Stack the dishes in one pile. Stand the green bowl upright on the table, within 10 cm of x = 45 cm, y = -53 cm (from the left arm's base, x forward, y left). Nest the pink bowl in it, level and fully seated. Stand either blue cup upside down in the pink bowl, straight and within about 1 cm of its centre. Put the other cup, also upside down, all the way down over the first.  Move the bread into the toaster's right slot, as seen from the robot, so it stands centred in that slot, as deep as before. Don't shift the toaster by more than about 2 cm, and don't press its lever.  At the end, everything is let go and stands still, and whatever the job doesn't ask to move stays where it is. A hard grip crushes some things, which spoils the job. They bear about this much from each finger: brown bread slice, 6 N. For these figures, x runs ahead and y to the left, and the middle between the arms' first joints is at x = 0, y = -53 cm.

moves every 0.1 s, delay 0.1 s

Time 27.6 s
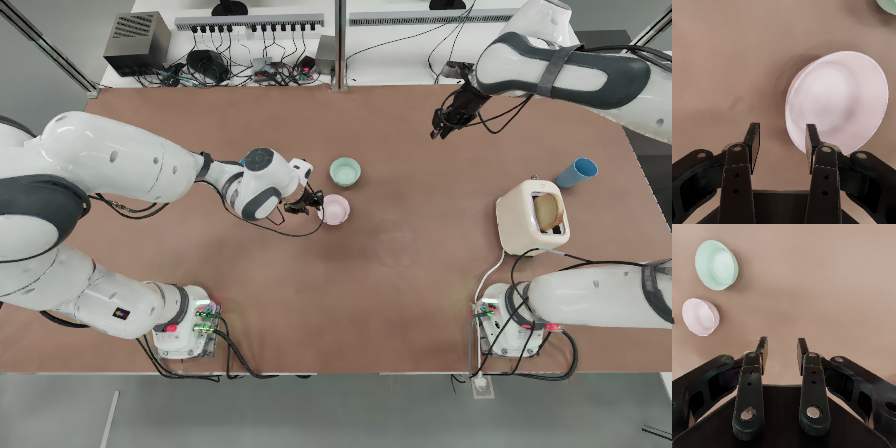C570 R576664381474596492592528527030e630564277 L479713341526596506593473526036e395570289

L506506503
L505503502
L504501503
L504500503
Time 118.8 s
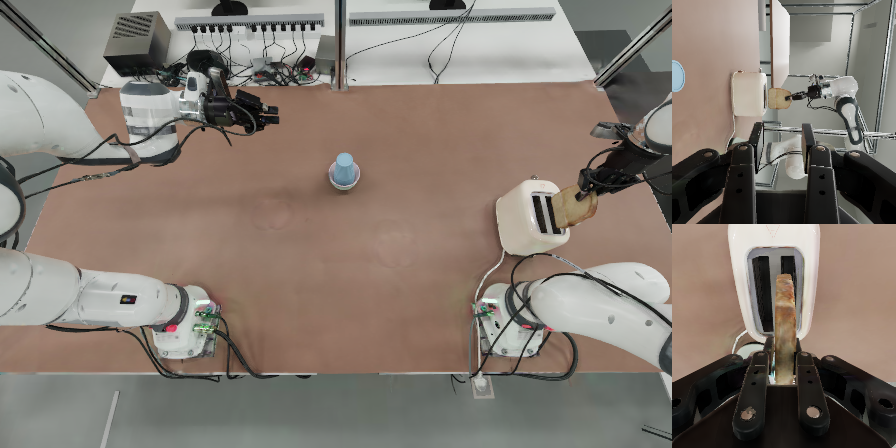C570 R669664329497596473600500491018e656571231 L459640381599512502512401501029e377565281

R502517501
R502514501
R503510501
R503508501
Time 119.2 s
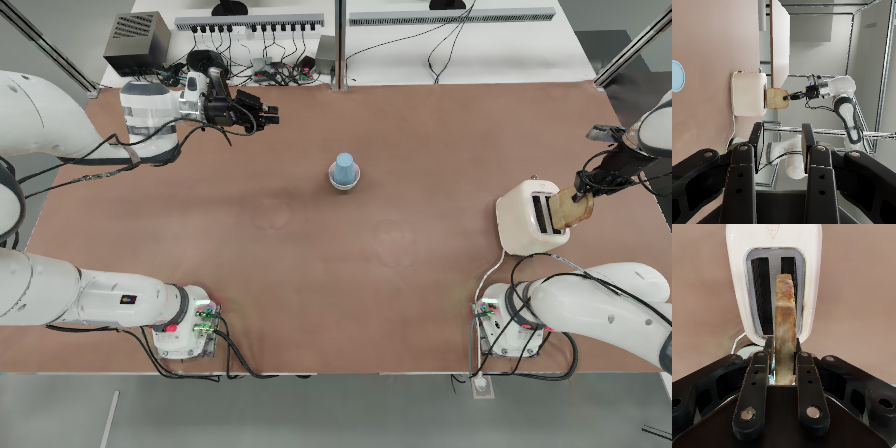C570 R668666329498596473600500491018e656571232 L459640381599512502512401501029e377565281

R503508501
R502507500
R501505500
R500502500
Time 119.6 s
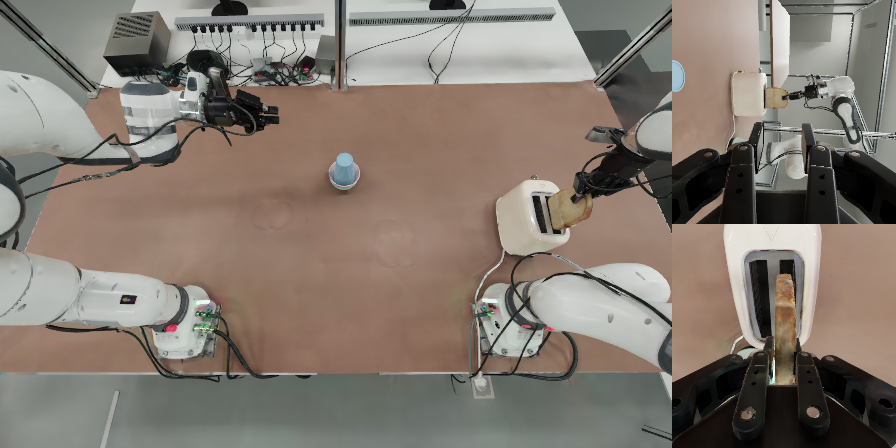C570 R669668329497597474600501492018e655571232 L459640381599512502512401501029e377565281

hold
hold
hold
hold
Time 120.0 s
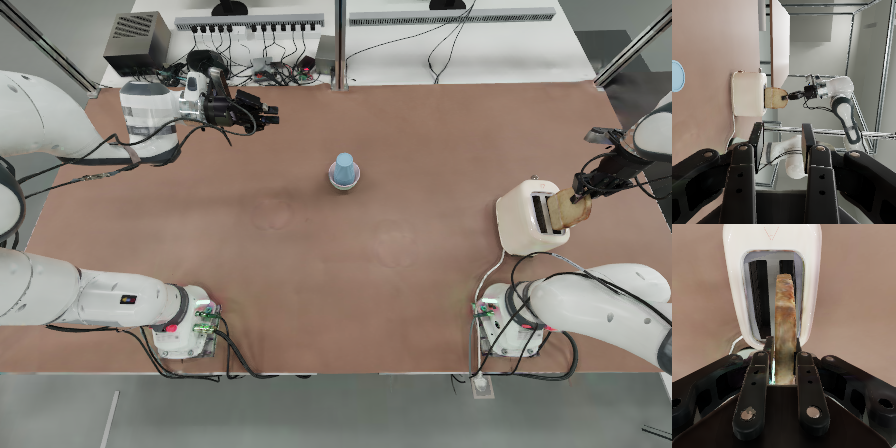C570 R669669329498597474600500493018e655571232 L459640381599512502512401501029e377565281

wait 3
R503500500
R505500499
R505500500
R504500500
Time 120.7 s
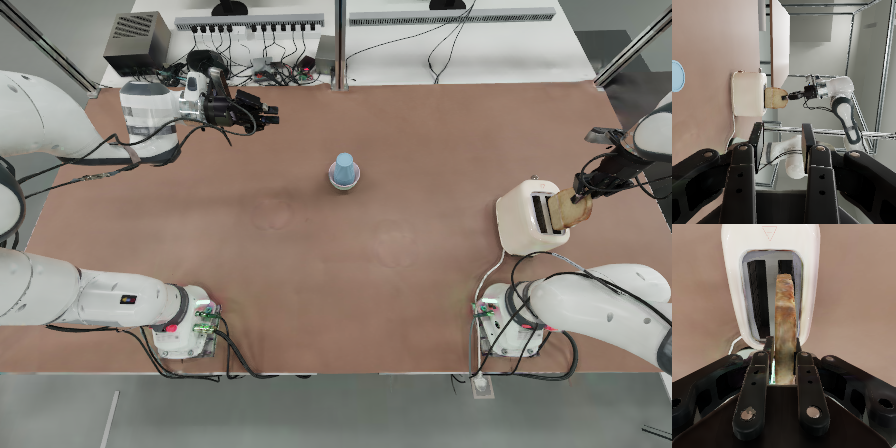C570 R670669329498597474600500492018e654570232 L459640381599512502512401501029e377565281

R502500501
R502499501
R502501501
R502503501
R501505501
R501506501
R501507500
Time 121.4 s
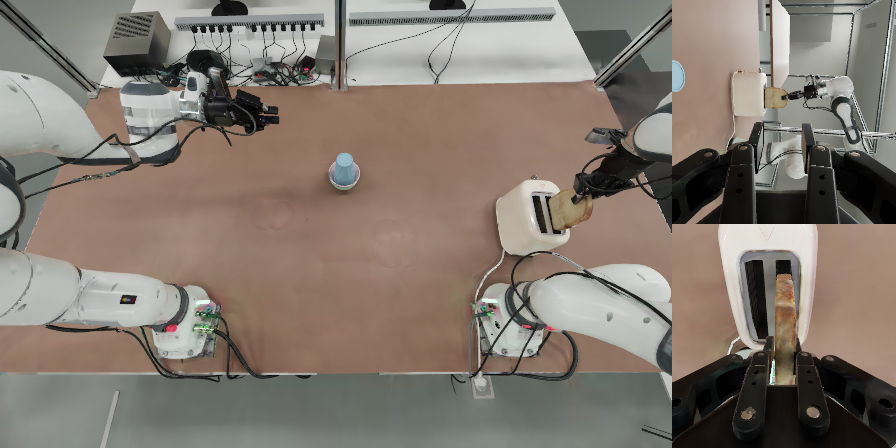C570 R670669329499597474600499493018e654570232 L459640381599512502512401501029e377565281

R501508499
R501506499
R501505499
R502504499
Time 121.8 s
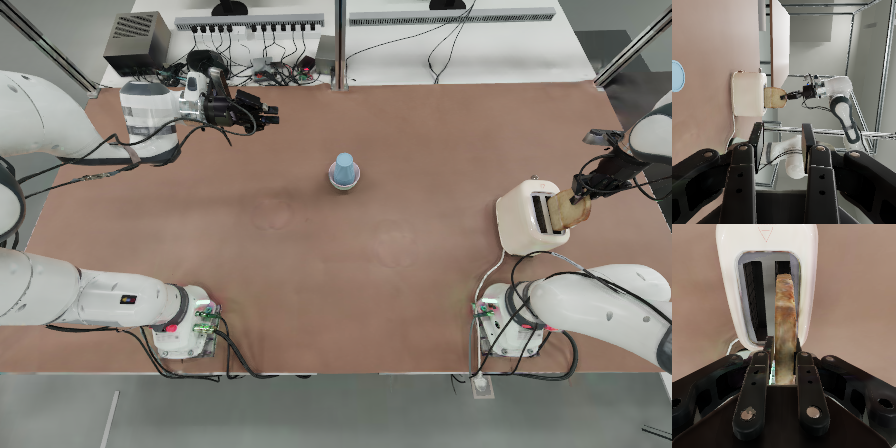C570 R670670329499596474600499493018e654570233 L459640381599512502512401501029e377565281

R504503499
R505504499
R506504499
R504506499
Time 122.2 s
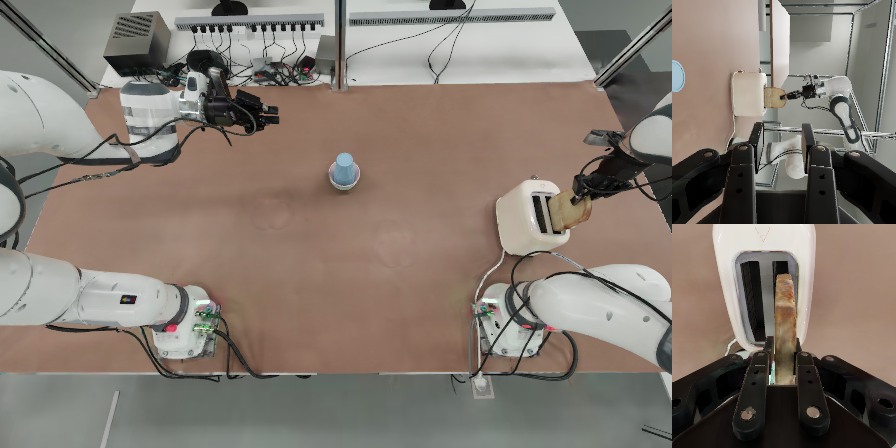C570 R671671329499596474600499493018e654570233 L459640381599512502512401501029e377565281

R503507500
R501509500
R501510500
R500512499
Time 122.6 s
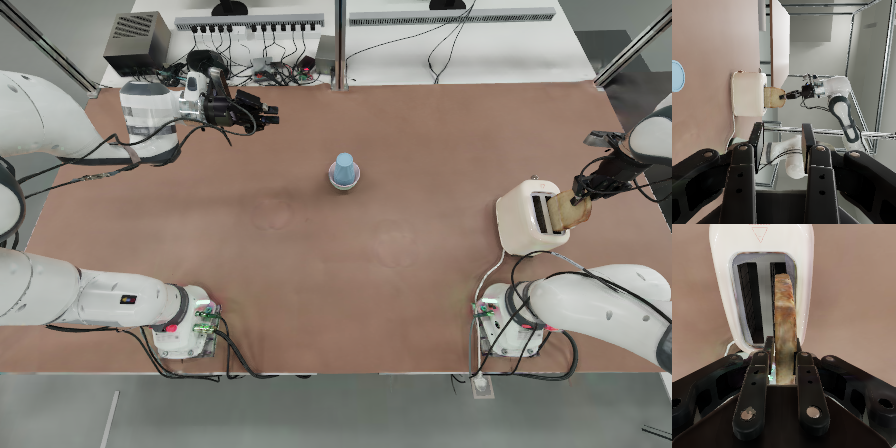C570 R672672329499597474600499493018e654570234 L459640381599512502512401501029e377565281

R499513499
R499515499
R499515499
R499514499
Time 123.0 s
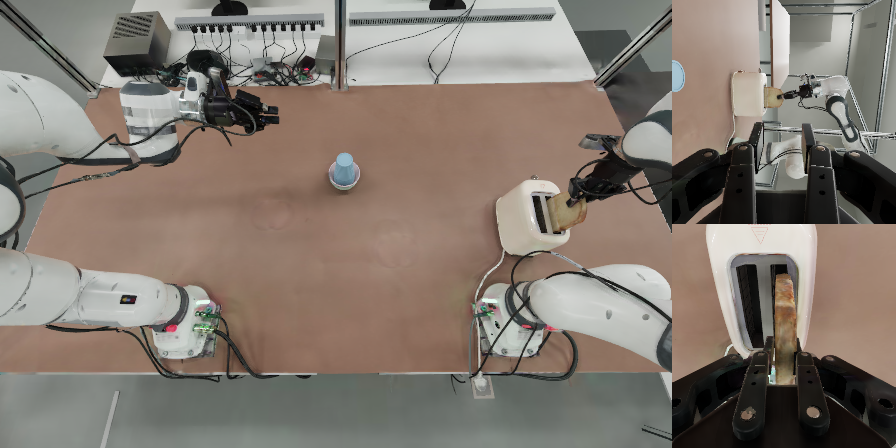C570 R671675329499597474600499493018e654569235 L459640381599512502512401501029e377565281

R499510499
R499509499
R499509499
R499511499
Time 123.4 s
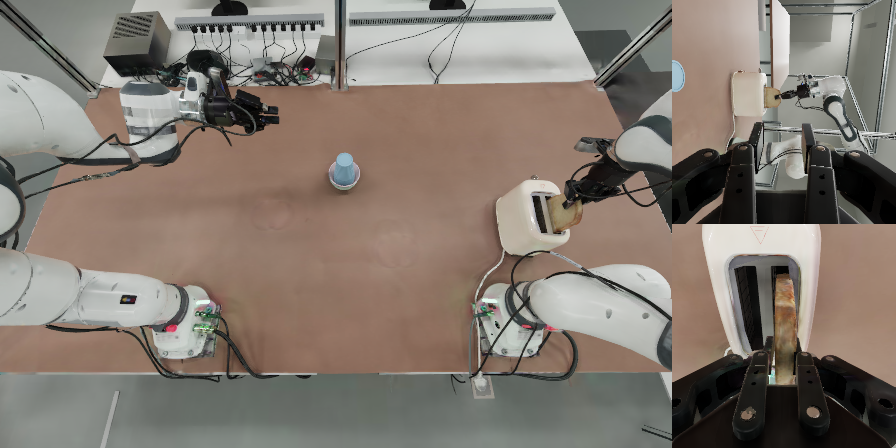C570 R671678329499596474600499493018e654569236 L459640381599512502512401501029e377565281

R499510499
R499507499
R499505499
R500503500
